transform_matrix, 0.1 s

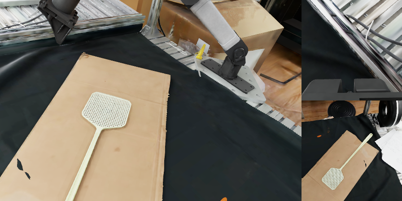R 452 -335 59, 37 -28 -89, -65 -76 -3, 0. Camera 797 283 445, -64 -46 -62, -70 67 23
matrix: 0.667 -0.647 0.369 0.452 -0.586 -0.762 -0.276 -0.335 0.460 -0.032 -0.888 0.059; gripper: 0.000

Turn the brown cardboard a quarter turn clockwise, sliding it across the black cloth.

matrix: 0.647 -0.693 0.317 0.439 -0.654 -0.719 -0.237 -0.329 0.392 -0.054 -0.918 0.032
